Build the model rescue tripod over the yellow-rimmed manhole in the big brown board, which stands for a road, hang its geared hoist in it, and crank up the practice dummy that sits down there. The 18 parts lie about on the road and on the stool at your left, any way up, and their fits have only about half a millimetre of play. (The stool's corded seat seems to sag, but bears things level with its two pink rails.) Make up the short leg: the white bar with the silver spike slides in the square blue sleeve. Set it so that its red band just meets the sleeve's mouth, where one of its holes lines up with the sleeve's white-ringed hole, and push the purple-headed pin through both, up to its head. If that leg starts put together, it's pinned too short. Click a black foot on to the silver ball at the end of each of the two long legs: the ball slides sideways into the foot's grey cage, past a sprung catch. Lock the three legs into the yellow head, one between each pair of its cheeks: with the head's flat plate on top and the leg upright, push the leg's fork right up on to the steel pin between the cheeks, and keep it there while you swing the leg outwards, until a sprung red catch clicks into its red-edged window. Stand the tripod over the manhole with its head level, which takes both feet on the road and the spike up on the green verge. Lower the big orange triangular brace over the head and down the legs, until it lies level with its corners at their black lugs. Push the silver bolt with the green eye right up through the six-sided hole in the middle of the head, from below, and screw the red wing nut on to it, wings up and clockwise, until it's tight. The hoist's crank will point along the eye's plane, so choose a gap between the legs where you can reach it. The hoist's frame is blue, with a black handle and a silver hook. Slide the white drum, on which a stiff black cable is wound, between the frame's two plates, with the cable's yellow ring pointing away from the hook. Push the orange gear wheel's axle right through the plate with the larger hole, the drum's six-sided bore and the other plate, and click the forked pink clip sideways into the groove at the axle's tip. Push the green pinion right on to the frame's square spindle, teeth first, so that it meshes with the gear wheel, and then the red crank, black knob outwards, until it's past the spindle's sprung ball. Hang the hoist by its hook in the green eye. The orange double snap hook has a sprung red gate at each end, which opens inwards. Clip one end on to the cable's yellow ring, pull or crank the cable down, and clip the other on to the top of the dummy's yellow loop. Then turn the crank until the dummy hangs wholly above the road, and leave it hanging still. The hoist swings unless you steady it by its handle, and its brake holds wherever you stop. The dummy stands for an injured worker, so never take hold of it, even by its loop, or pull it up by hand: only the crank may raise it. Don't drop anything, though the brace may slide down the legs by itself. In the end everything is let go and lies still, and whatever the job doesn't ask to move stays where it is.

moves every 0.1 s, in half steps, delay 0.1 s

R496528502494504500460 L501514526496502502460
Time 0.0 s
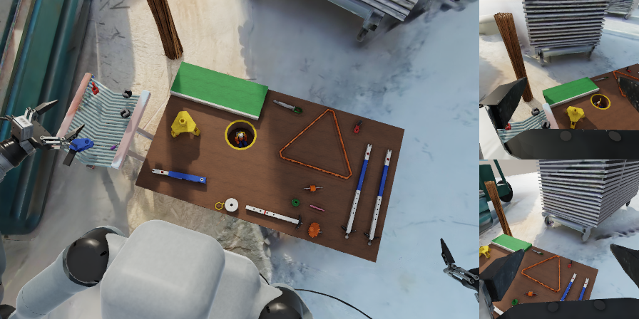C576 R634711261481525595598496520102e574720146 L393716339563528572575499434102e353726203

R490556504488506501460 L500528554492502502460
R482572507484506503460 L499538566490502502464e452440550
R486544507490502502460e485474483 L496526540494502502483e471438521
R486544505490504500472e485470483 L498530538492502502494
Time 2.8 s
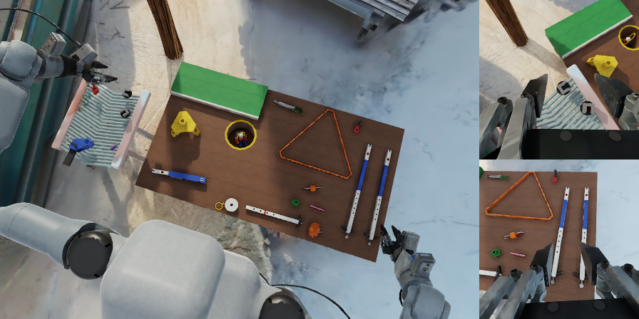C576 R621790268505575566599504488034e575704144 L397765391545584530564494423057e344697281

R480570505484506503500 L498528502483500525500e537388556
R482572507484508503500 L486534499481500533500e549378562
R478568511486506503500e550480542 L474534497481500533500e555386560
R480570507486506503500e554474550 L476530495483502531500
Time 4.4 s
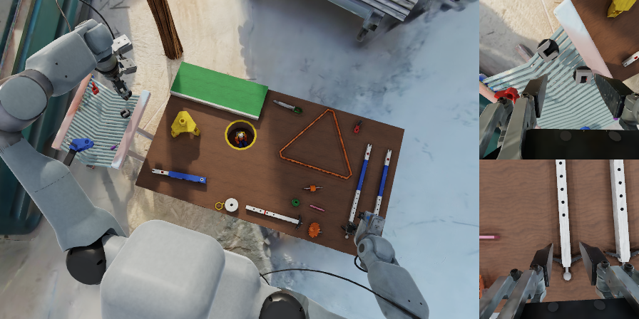C576 R611836272510594533595500470034e606699185 L400784379490599491560499420057e391656315

L493516478493502512500
L497512482492500510500e559492515
L501512482492500510500e575492517
L499510486495504512500
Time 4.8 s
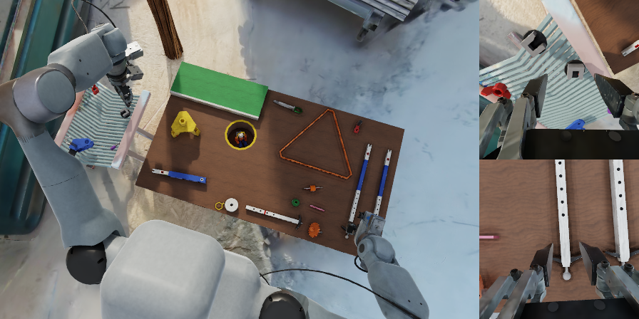C576 R611836271510594533595500469034e606699185 L400787375482597486559499419057e404654319

L493510486494502510500
L497510486494500508500e552502510
L498508490496500506500e560500509
L494504494496502508500
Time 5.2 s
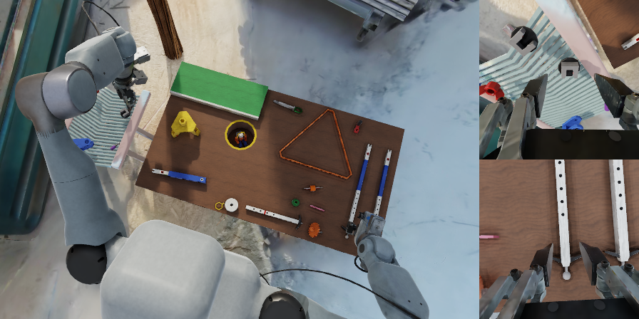C576 R611836271510594533595500469034e606699185 L400789373476596483558500419057e414654321

L496506492496500506500
L500506492496500506500
L500502496e544502504
Le538500502
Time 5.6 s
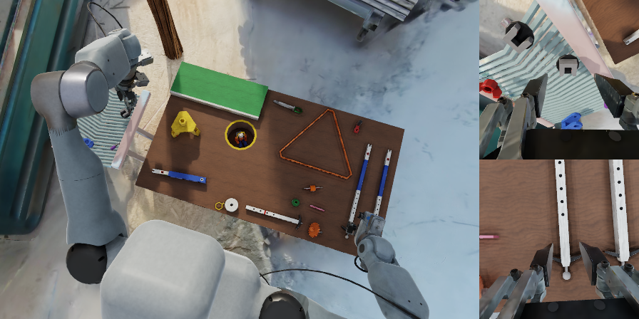C576 R611836271510594533595500469034e606699185 L400790371473594481558500419057e420655322

L492498502
L494500502
hold
hold
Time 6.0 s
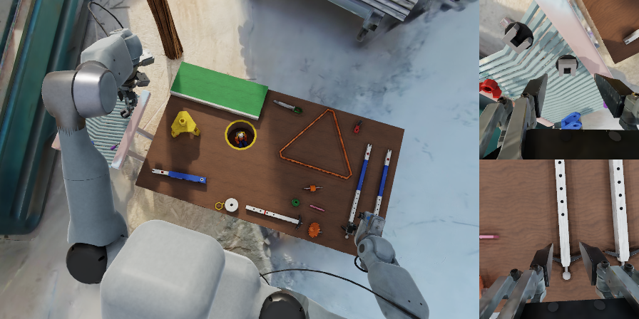C576 R611836271510594533595500469034e606699185 L400789371473594481558500419057e424655322

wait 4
R500504502 L498504498
R500508504 L498508498
R500512504 L496510498e528506505
R502512502 L498510498e536508504
R502512502 L492508498500500504500
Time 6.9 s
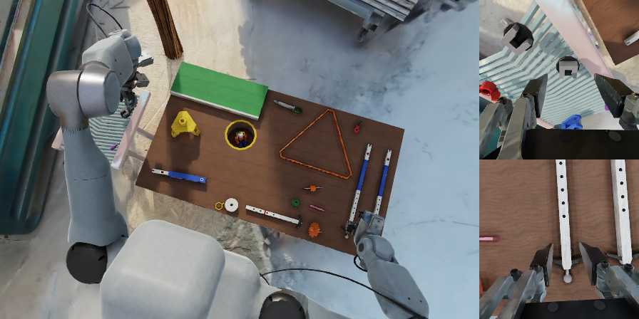C576 R611838272510594533595500469034e607699188 L399791371473594481558500419057e426656323

R502512502 L494508498
R500512502 L498510498
R500510502 L498508498e520510503
R500510502 L498510498500498502500e522510505
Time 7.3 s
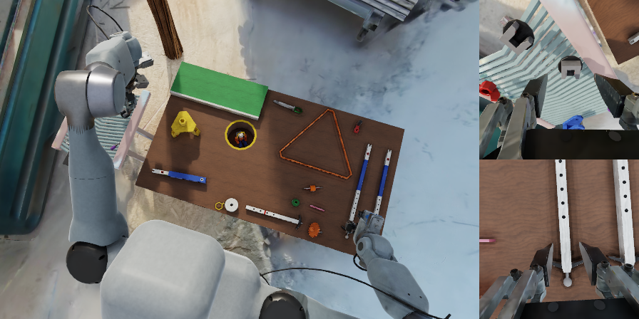C576 R611839273510594533595500469034e608699191 L398793371473594481559501419057e428657323

R502512502 L496508500
R500512502500500498500 L496508498
R500512502 L498508500
R500512500 L498508498
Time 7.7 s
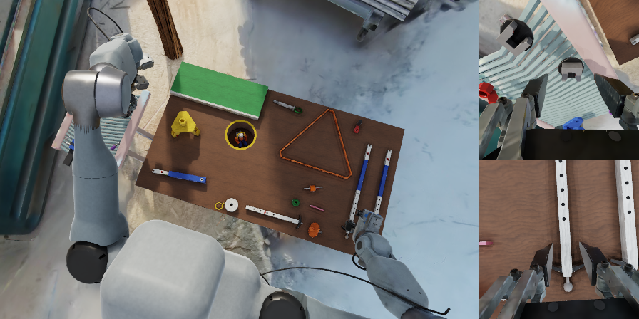C576 R611841274511594533595500470034e609699194 L397795371471594481559502419057e430659324

R502512500 L498510496
R502512502 L498510498
R500512502 L500510496e512508503
R502510502 L500510496e512508503
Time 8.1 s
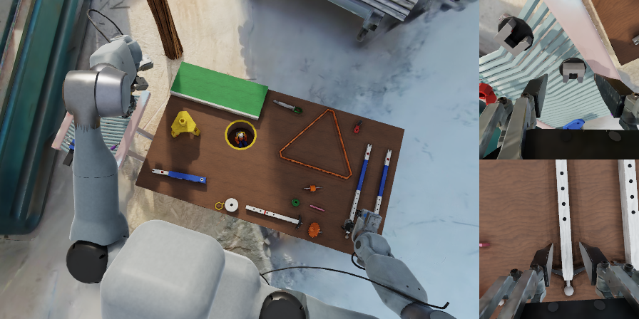C576 R612843275511594533595499470034e610699197 L397797371472594481559502419057e430660325

R502512502 L498510496
R502512502 L498512496
R500512502 L500510496
R502512502e505494526 L500510496
